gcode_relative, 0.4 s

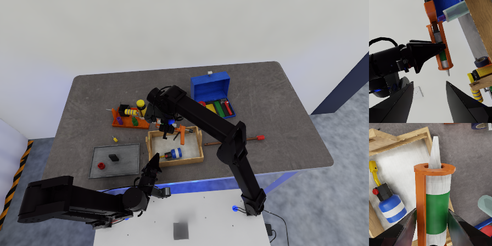R 336 22 163, 19 9 -98, 95 -27 16, 34. L 184 77 183, 95 -32 3, 15 38 -91, 37. Camera -127 -16 881, 55 -4 -83, -8 -100 -1

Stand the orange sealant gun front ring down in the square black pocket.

T1 G91 G1 X11.9 Y5.8 Z19.2 A7.2 B4.7 C-13.1 S0.0
T2 G91 G1 X0.0 Y0.0 Z0.0 A0.0 B0.0 C0.0 S38.5
